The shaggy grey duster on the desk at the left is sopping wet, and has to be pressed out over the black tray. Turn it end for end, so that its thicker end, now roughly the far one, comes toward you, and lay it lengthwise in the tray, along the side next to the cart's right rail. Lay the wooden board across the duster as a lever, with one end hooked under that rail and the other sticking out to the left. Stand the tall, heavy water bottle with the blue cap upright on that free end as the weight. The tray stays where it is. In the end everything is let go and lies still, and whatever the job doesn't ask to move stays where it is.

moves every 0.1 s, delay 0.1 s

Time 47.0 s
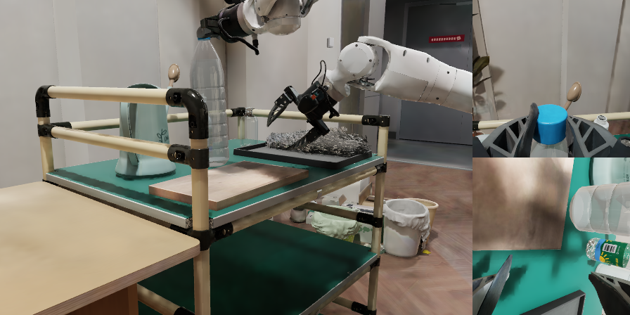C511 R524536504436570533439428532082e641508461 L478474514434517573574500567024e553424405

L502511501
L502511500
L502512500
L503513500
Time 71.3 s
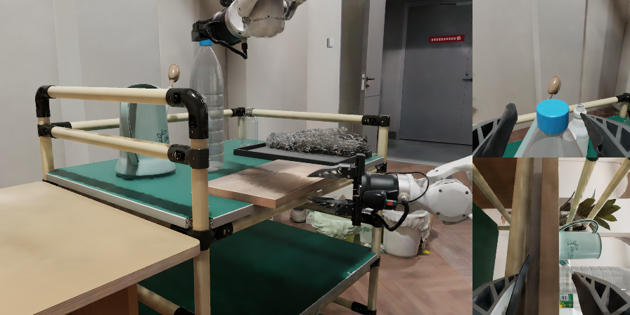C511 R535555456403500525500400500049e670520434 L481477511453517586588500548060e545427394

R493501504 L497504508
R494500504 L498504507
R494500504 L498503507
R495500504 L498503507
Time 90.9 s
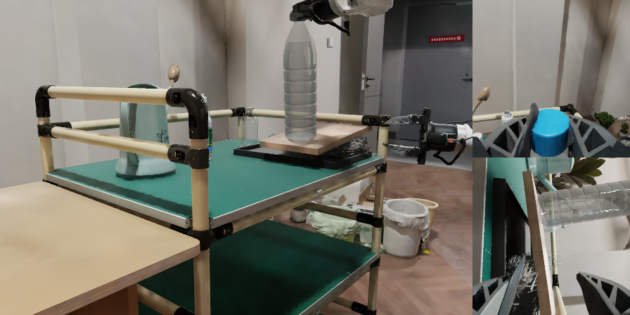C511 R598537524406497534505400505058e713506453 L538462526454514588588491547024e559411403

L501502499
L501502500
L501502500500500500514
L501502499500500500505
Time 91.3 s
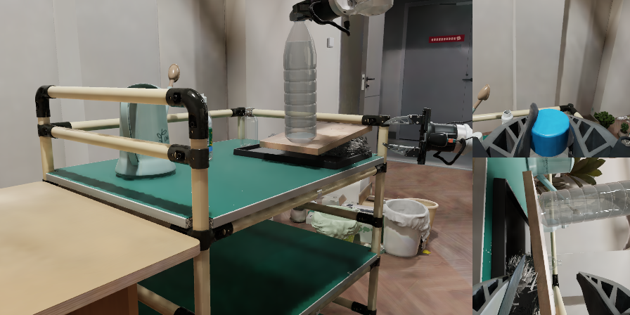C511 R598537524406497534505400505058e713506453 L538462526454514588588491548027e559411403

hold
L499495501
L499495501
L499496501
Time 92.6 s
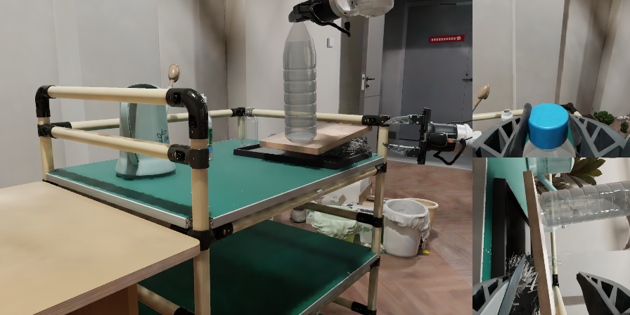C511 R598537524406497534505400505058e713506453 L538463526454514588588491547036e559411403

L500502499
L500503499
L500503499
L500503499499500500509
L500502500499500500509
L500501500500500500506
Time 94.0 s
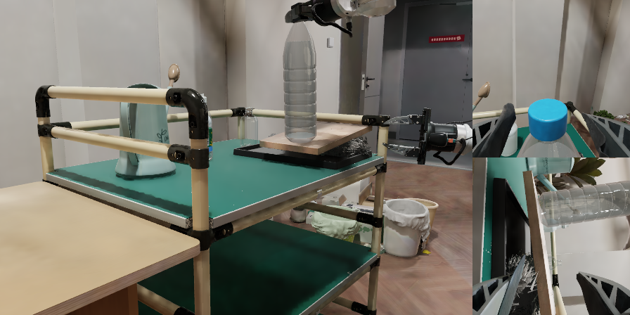C511 R598537524406497534505400505058e713506453 L539463524454514588588491547066e559410402

L513491474500500500508
L516490471500500500507
L515489471
L513491477
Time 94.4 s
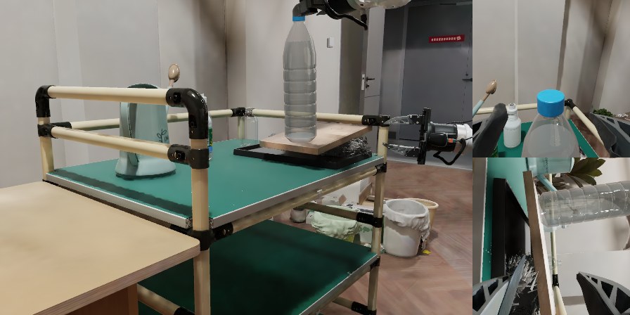C511 R598537524406497534505400505058e713506453 L544461513454515587587491548078e559404396

L510492481
L509493484e497495487
L508493486e497497488
L508495489
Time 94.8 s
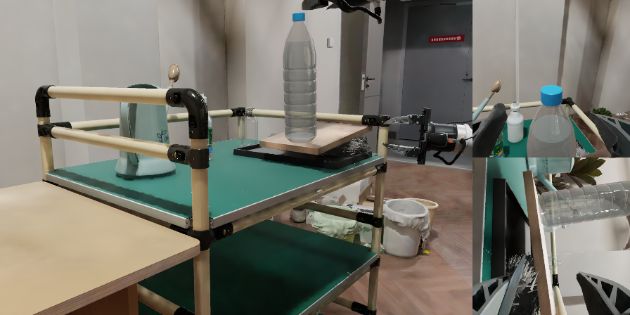C511 R598537524406497534505400505058e713506453 L548458506454515587587491548079e559401390

L506495491
L505495493
L504495494
L504495494
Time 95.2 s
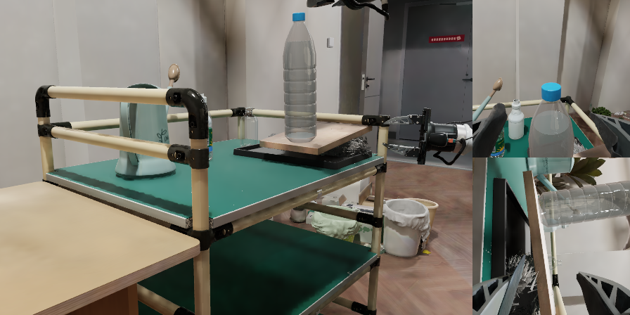C511 R598537524406497534505400505058e713506453 L550458502454515587587491548079e559399387

L504495494
L504495494
L503496496
L502496499e496502498
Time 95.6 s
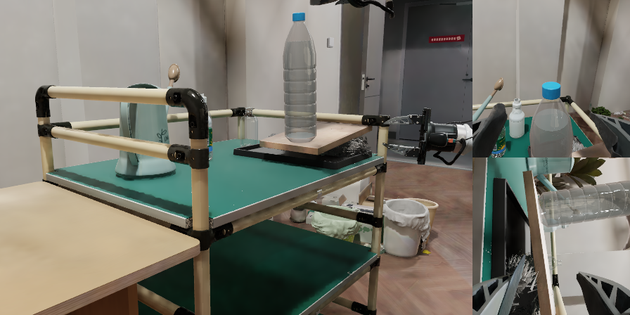C511 R598537524406497534505400505058e713506453 L551457500454515587587491548079e560398386

L501497500e496503499
hold
hold
hold
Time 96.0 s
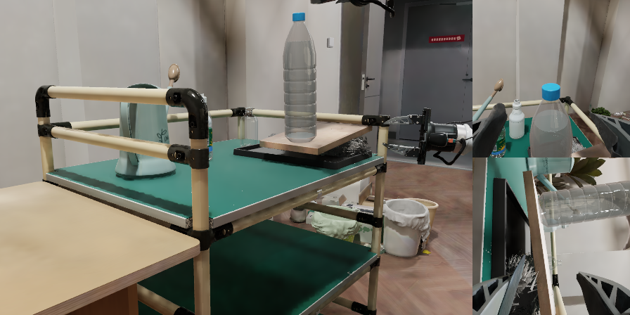C511 R598537524406497534505400505058e713506453 L552456499454515587587491548079e559399385

hold
hold
hold
hold
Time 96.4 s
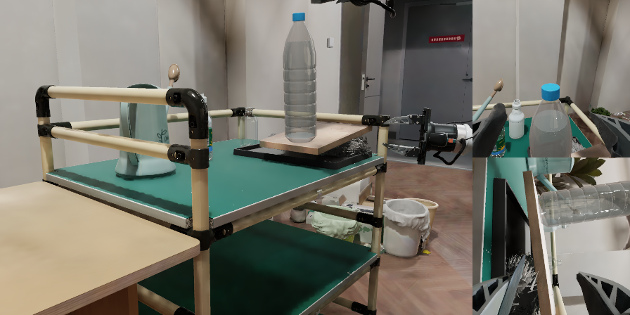C511 R598537524406497534505400505058e713506453 L552456499454515588587491548079e559399385

hold
hold
hold
hold
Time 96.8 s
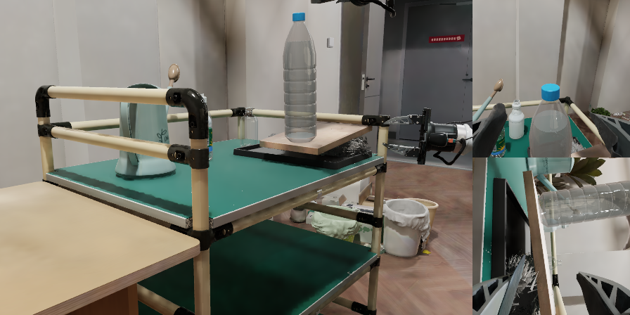C511 R598537524406497534505400505058e713506453 L552456499454515588587491548079e559399385

hold
hold
hold
hold
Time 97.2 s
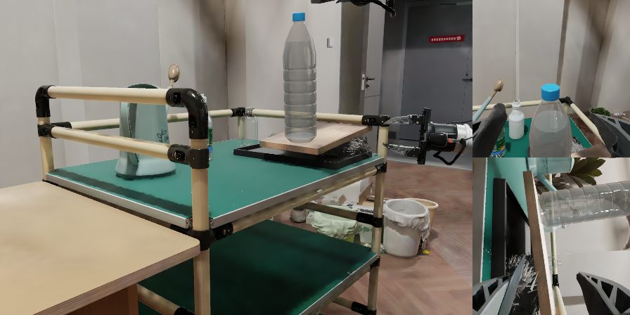C511 R598537524406497534505400505058e713506453 L552456499454515588587491548079e559399385

done
